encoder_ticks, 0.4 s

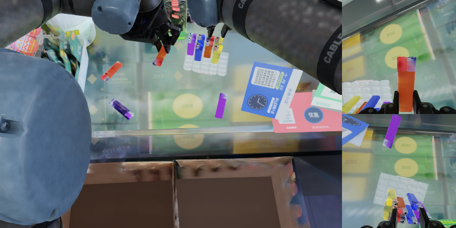R joints -66 -110 -95 -60 95 200, 616 -155 159, 6 13 -99, -6 99 12, 33. L joints -101 -119 -89 -58 77 188, 614 -16 105, 1 -23 -97, 35 91 -21, 21. Camera 75 -6 751, 46 -3 -89, -4 -100 1
1295,801,969,1369,3132,4329,33,895,692,1033,1384,2926,4192,21

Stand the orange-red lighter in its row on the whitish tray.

1306,923,756,1699,3273,3909,40,959,678,1115,1128,2728,3618,0
